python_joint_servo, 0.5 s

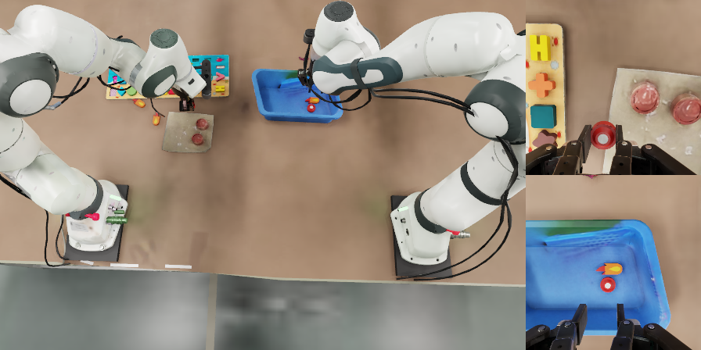R joints 42 5 0 -134 -1 141 43, 381 -175 141, 1 0 -100, -1 -100 0, 36. L joints -38 8 -1 -148 1 156 46, 351 247 62, 0 -1 -100, -99 -10 0, 29. Camera -255 -27 1190, 30 1 -95, 4 -100 0
right.servo_j([0.738, 0.093, 0.008, -2.338, -0.016, 2.464, 0.756])
right.gripper.move(0.036)
left.servo_j([-0.661, 0.138, -0.016, -2.578, 0.011, 2.724, 0.797])
left.gripper.move(0.029)

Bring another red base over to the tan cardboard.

right.gripper.move(0.037)
left.servo_j([-0.961, 0.257, -0.006, -2.418, 0.008, 2.681, 1.125])
left.gripper.move(0.000)
